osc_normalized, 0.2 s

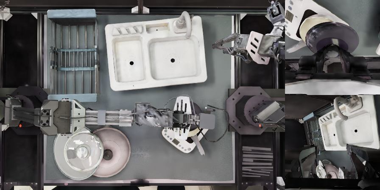R 191 -233 339, 28 63 -72, -13 -72 -68, 55. L -20 -187 133, -3 -47 -88, 100 -6 -1, 25. Camera 48 -4 959, 2 -1 -100, 0 -100 1

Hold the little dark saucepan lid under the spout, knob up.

[-0.118, -0.089, 0.068, 0.189, 0.021, -0.114, -0.99, 0.254, 0.074, 0.054, -0.031, -0.001, 0.107, 1.00]
